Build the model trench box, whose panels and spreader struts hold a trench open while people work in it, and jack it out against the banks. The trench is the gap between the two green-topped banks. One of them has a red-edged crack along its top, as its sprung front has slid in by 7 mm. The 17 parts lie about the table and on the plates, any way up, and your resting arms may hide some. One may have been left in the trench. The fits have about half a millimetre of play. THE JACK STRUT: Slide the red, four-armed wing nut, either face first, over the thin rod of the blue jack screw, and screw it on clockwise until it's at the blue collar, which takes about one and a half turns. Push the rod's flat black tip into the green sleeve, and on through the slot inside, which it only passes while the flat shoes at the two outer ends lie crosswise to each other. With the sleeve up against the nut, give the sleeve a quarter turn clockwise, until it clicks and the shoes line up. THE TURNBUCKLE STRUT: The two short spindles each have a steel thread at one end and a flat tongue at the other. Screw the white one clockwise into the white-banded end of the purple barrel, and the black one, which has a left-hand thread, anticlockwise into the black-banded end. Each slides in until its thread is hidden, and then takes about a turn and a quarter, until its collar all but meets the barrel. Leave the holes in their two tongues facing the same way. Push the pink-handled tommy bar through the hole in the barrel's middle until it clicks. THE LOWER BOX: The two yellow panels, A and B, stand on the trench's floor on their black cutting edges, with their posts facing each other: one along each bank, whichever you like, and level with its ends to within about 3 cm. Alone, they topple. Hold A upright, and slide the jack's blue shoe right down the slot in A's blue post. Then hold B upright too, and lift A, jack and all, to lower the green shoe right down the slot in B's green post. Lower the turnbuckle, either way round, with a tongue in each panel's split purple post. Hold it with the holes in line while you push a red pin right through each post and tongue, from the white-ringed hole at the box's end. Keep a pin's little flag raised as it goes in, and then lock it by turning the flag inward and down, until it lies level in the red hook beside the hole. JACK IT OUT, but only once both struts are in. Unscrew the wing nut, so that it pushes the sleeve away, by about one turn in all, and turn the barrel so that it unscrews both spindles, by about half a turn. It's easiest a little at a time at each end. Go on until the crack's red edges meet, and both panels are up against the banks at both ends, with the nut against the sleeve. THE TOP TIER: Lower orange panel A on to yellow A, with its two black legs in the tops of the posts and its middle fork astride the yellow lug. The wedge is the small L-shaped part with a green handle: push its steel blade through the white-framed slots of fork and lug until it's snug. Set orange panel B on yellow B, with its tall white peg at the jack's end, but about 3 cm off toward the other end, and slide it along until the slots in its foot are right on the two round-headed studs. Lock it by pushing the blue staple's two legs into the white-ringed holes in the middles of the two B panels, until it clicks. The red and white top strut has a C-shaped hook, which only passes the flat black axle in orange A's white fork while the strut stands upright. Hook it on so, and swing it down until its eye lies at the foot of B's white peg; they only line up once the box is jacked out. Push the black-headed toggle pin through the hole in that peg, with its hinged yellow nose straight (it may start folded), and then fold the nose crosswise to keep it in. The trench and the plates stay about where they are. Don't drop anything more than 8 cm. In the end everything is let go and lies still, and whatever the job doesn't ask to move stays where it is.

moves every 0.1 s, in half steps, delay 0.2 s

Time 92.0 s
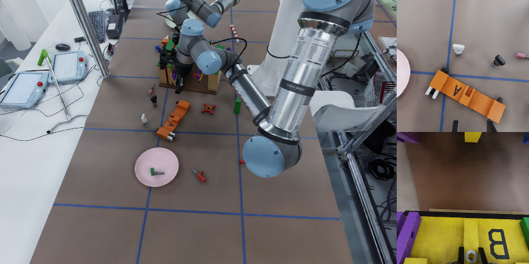C555 R509719536548587490521500598021 L477697450476597505497494600039

R504532502
R506528502
R506526502
R504524502
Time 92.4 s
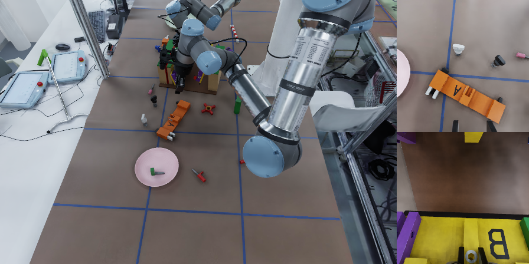C555 R509723536548587490521500598021 L477697450476597505497494600039

R504522502
R504522502
R504520502
R504518502
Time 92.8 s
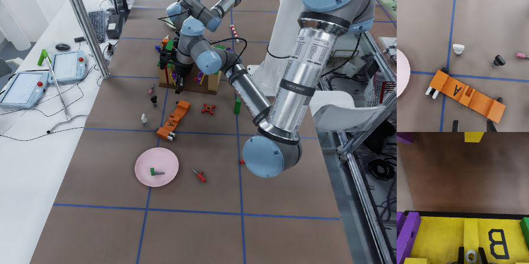C555 R509726536548587490521500598021 L477697450476597505497494600039

R504516502
R504514502
R504514502
R502514502
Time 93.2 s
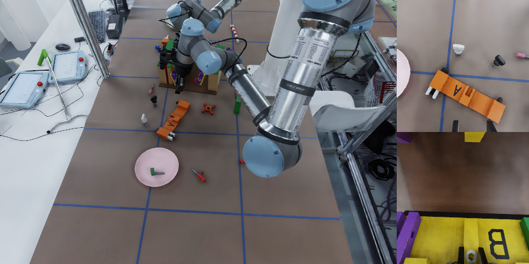C555 R510728536548587490521500598021 L477697450476597505497494600039

R502514502
R502512502
R502512502
R504512502
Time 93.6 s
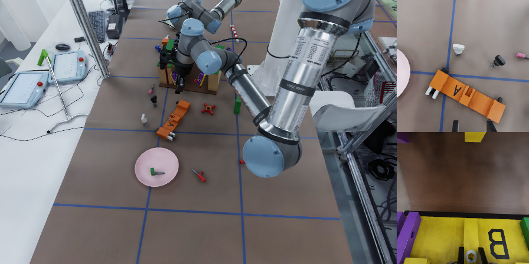C555 R510729536548587490521500598021 L477697450476597505497494600039

R504512504
R504512504
R504512504
R502512502
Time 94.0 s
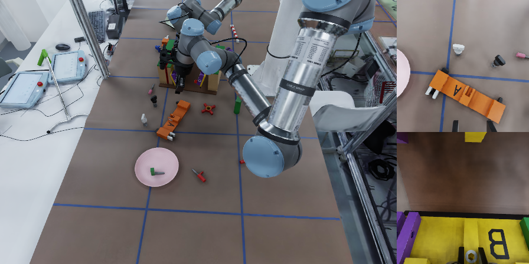C555 R510730536548587490521500598021 L477697450476597505497494600039

R502510502
R502508502
R502506502
R502504502
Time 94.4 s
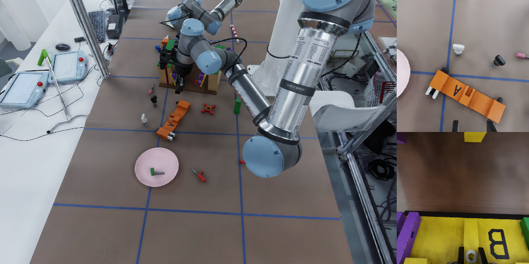C555 R510731536548587490521500598021 L477697450476597505497494600039

R502504502
R502504502
hold
hold
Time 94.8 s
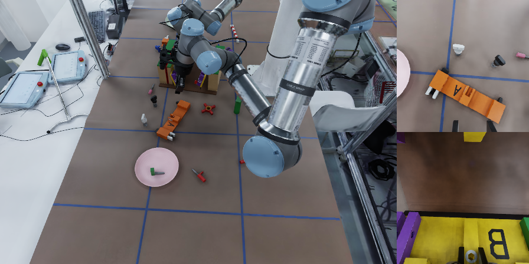C555 R510731536548587490521500598021 L477697450476597505497494600039

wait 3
R500500500
R502502500
R504502498
R506504498
R506504498
R506504498
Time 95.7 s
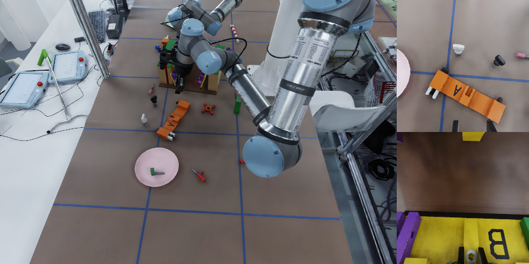C555 R510732536548587490521499598021 L477697450476597505497494600039

R506504498
R506504498
R506504498
R506504498
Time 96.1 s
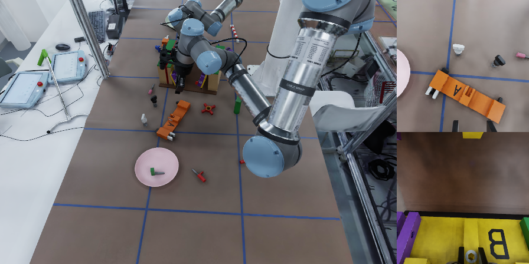C555 R511733536548587490521499598021 L477697450476597505497494600039

R506504498
R506504498
R506504498
R506504498
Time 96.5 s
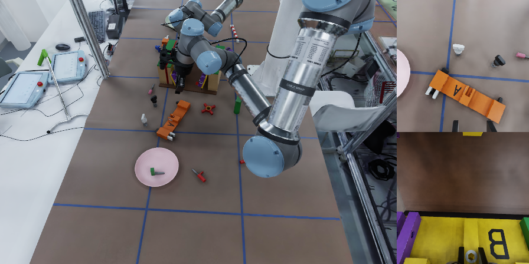C555 R512733536548587490521499598021 L477697450476597505497494600039

R506504498
R506504498
R506502498
R506502500
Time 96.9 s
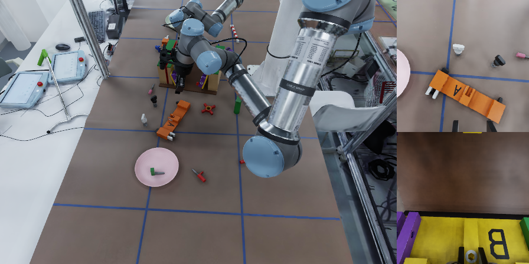C555 R512734536548587490521499598021 L477697450476597505497494600039

R504502500
hold
R502502498
R500502498
